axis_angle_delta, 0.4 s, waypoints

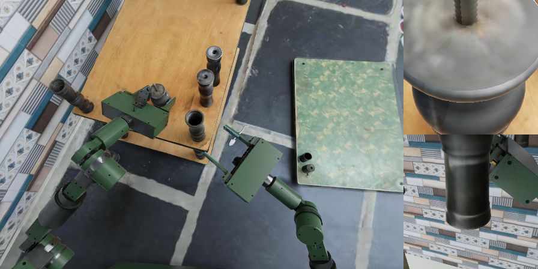R 653 -119 453, 58 81 11, -81 58 1, 85. L 795 61 430, 75 -32 -58, -40 -92 -1, 84. Base. Camera 507 -104 1009, 29 5 -96, 5 -100 -4

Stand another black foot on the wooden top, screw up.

right position: 0.0 0.0 0.1; rotation: -0.36 0.86 -0.37 0.4; gripper: 8.6
left position: -0.2 0.2 0.0; rotation: 0.57 0.49 -0.66 0.2; gripper: 8.6
base: 0.0 0.0 0.0
